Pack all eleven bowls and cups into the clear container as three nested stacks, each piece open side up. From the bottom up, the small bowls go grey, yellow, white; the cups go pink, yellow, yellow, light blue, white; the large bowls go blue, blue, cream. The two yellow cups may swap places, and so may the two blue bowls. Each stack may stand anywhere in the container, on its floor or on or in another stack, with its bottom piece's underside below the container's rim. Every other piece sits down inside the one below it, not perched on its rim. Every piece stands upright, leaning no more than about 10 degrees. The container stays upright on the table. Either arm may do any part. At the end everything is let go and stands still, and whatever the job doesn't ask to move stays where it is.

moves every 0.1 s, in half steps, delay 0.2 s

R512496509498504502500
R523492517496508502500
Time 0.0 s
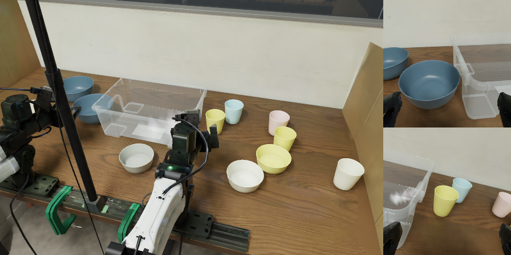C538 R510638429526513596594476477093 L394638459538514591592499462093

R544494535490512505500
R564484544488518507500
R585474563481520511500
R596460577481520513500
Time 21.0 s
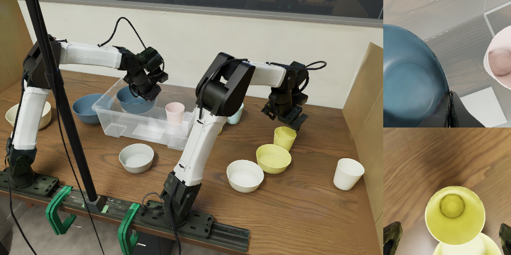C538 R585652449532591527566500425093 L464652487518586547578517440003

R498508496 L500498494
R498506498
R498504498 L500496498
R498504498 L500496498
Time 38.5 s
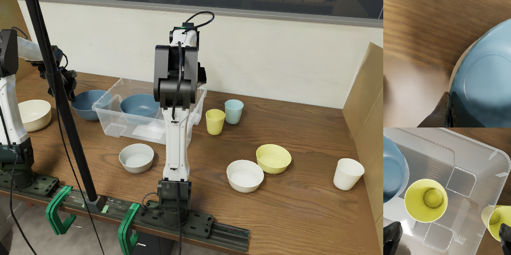C538 R502630479490590543599503517093 L376659503518594530598481500003

R591570491520416507500 L511328511510454501498
R576600498522420505500 L542346502508454502498
R540596506522434505500 L583380491504460502498
R518584509520450503500 L607404486504462502498
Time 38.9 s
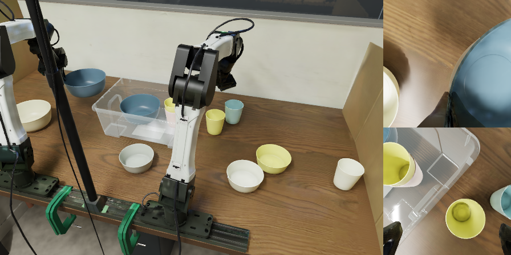C538 R521639476472587541587505549093 L376634504511594531597482519003

R498564506514468505500 L622444475504466502498
R494550500508482504500 L626476471504466504498
R498532494506490504500 L626514465502470504498
R498520492502494506500 L624532465506470502498
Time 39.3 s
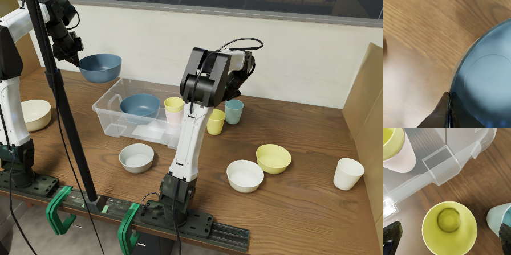C538 R523650478464584541575500566093 L399622499508594532594482527003

R501516490500496506500 L608558468508474502498
R501514490500498506500 L592586465504476504498
R503514490 L562590469502480506498
R503512490500500506500 L543584476502484506498
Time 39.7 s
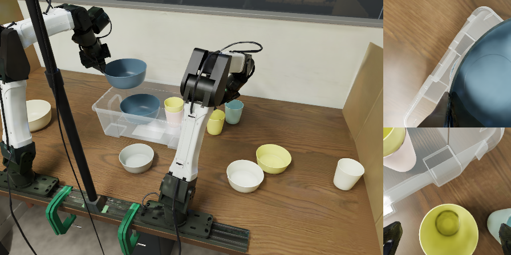C538 R523651479463583541574499568093 L423629493508593535593480532003

R503512490 L521564485502488506498
R503514490500500506500 L509548490502492506498
R503512490 L498528496502494506498
R503512490 L492518498504494506498
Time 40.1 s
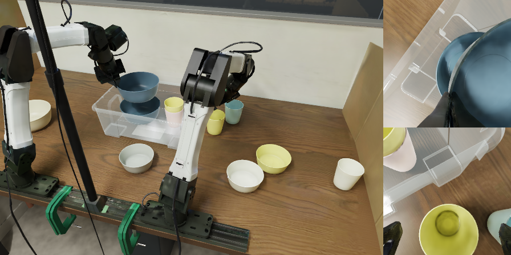C538 R523651479463583541573499568093 L431639490506594535592481535003

R503514490 L490514499504496506498
R503514490 L490512497504496506498
R503514490 L490510497504496506498
R503514490 L490510497504496506498
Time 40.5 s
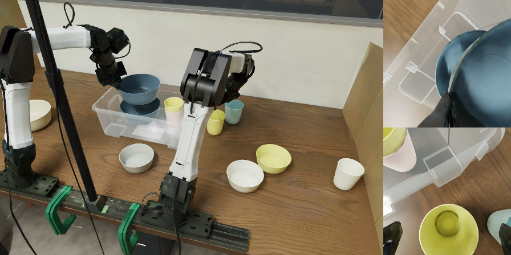C538 R523651479463583541573499568093 L431640490506594535592481536003

R503514490 L490510499504496506498
R504510492 L490510499502496506498
R504506494 L492510500502496506498
R502504498 L492510500504496504498
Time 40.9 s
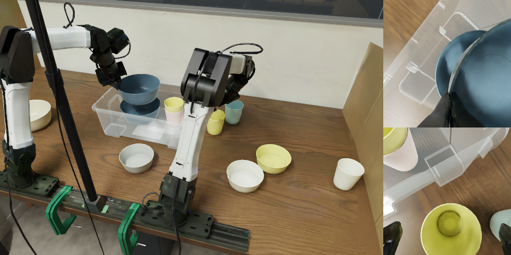C538 R523652478462583541573501568093 L431640490506594535592481536003

R500504498 L492508500504496504498
R500504498 L490508497504496504498
R500504498 L490508497504496504498
R500504498 L490506497504496504498
L490504497504498504498
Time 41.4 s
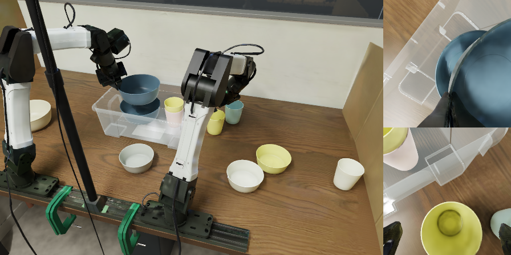C538 R523652477461582541573501568093 L431641490505594534591481536003

L492504498504498504498
L492504498504498504498
L492504500504496504498
L492504500504498504498
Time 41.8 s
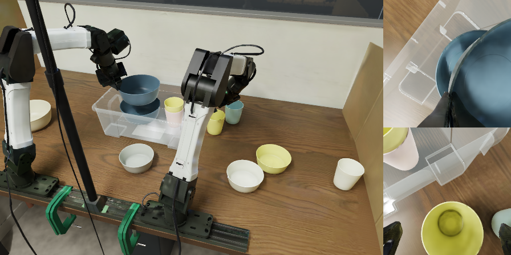C538 R523652477461582541573501568093 L431641490505594534591481536003

L492504500504498504498
L492504498504498504498
L492504500504498504498
L492504500504496504498
L492504498504498504498
L492504500504498504498
R502512502 L488516501504498504498
R504522504 L486528501504498504498
R502538502 L484550501502498506498
R500548500 L484564497502498506498
R498546498 L486572497502498506498
R498540498 L484578493500498508498
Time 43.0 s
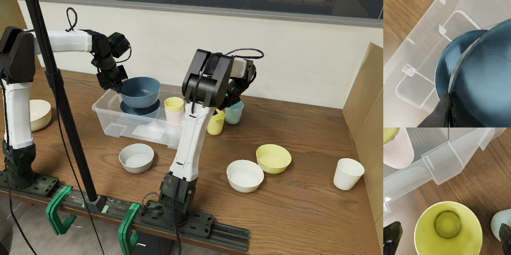C538 R524657478461582542574500568093 L431646490507593536591480536003

R500528498 L484570493500498508498
R500520498 L484562493500498508498
R500512498 L486548493500498506498
R500506500 L490538491502498506498
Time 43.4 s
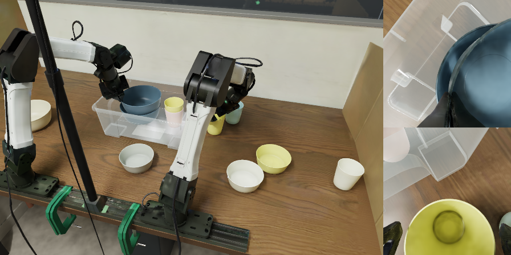C538 R524663478461582541573501568093 L431656490506593535591480536003

L489532489500498508498
L485528489498498508498
L484518493500496508498
L486512493502498506498
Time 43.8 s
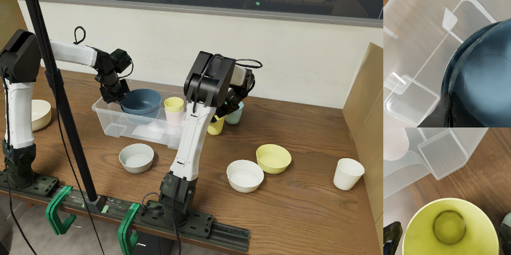C538 R524664478461582541573501568093 L431660490506593535591481536003

L486512495502498506498
L486512495502496506498
L486512495502496506498
L486512495502496506498
L486512495502496506498
L486512495502496506498
L486512495502496506498
L488508497
L494504500
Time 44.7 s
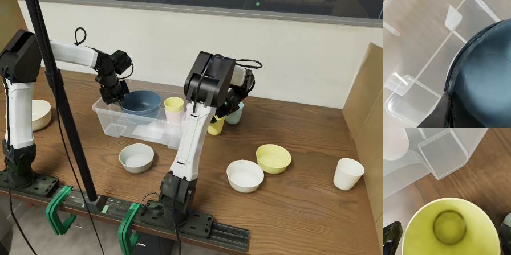C538 R524664478461582541573501568093 L430661490504594535591482536003

L496502498
hold
hold
R500498500500500500469 L504476506506500496521
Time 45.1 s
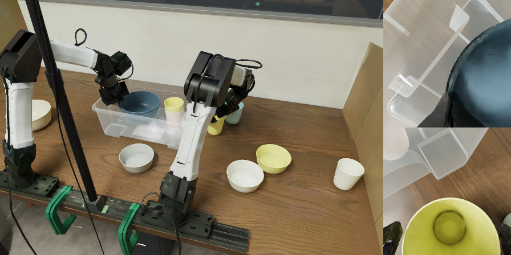C538 R524664478461582541573501568093 L430661490503593535591483537003

R500498500500500500469 L509452515512500493521
R505474510506500496485 L508438508512500493514
R509452519512500493486 L504422502510500493500
R509436517512500493486 L493384490512504495500
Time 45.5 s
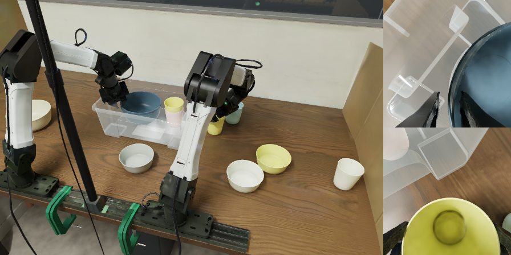C538 R524664478461582541573501568076 L430660490503593536591482537023

R507424514512500493490 L483354483512506495500
R508388508510506495490 L443348485518508501500
R510354505510512495490 L406360489522510507500
R516314507514526493490 L364410496517510521500
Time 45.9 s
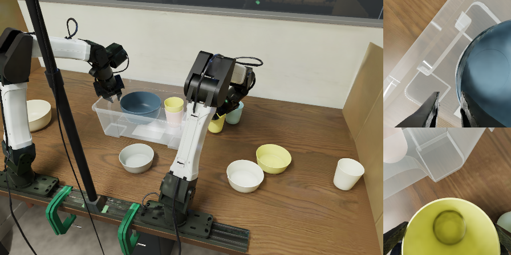C538 R524661478460583540573502568076 L426646485503593537592483536023

R522292505515538491490 L332458503510508531500
R508300496508546494490 L318510502500508540500
R492320492502550498490 L320532504496510542500
R448360491498546500490 L327534514498512540500
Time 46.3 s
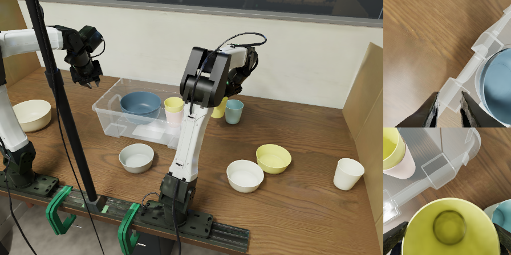C538 R525636478467582547582500558076 L401637485493590542593491535023

R408390495498540500490 L333530519500512538500
R366424505498530500490 L341536519498510534500
R353446508500526498490 L349544516494508532500
R365486517502524498490 L377550511493504524500
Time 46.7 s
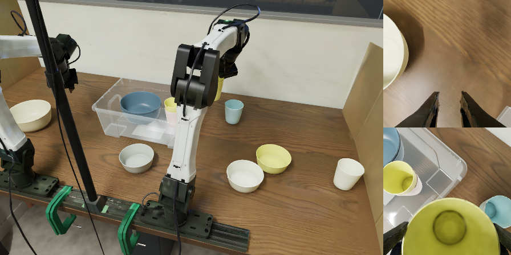C538 R513621479475583550590502543076 L374646490477588542593506536023

R379518523500522498490 L401558507489502517500
R411534519498520500490 L434554500487502511500
R433534514498516498490 L454540497490500507500
R461526510498512498490 L474520499494500504500
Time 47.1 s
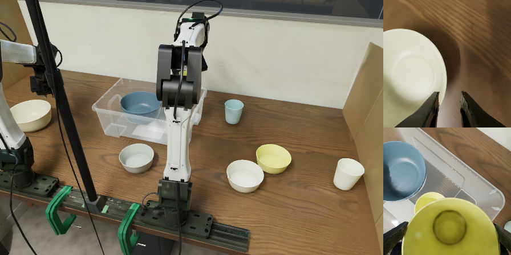C538 R490623485477582552592501540076 L356654492469586540591515538023

R476522505498506498490 L484510497
R488516501 L488506497
R492514498 L490504497
R492508496 L490504497
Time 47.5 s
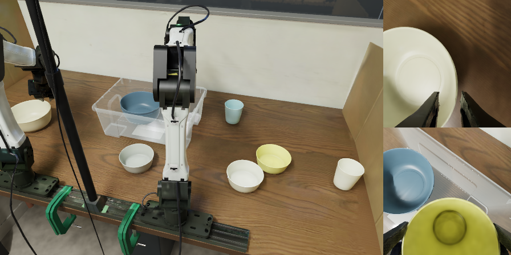C538 R485626487478582553593501537076 L354656492468586539591517538023

R492506496 L488504497
R492506496 L488504497
R492504496 L490504497
R492504498 L490504497
R492504498 L490504497
R492504498 L490504497
R492504498 L490504497
R492504498 L490504497
R492504498 L492504498
R492502498 L496502498
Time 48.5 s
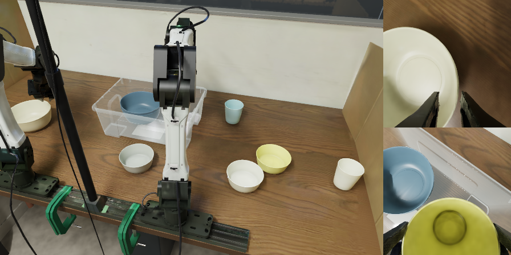C538 R485627487478582553593501537076 L354656492468587538591517538023

R492504496
R494502498
R496502496
R496502498
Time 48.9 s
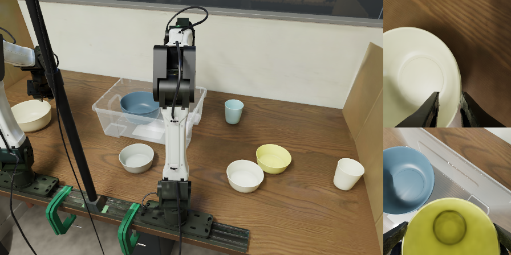C538 R485627487478582552593501537076 L353656492467587538591518537023

R496502498
R496500498
R496500498
R496502498
R496502498
R496502498
R496502498
R496500498
R496500496
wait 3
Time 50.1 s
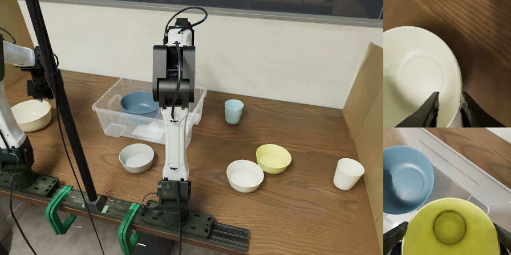C538 R485627487479583552593501536076 L353656492467587538591518537023

hold
R498496498
R500496500
R500494500
R500494500
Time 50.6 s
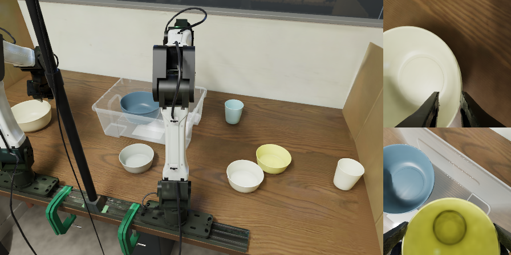C538 R484628487479583552593501536076 L353656492467587538591518537023

R500494500
R500504500 L500510504502502500511
R500512500 L499520510502502500511
R500532498 L501536510498502500505
R500542498 L501548510
R500554494 L502550506
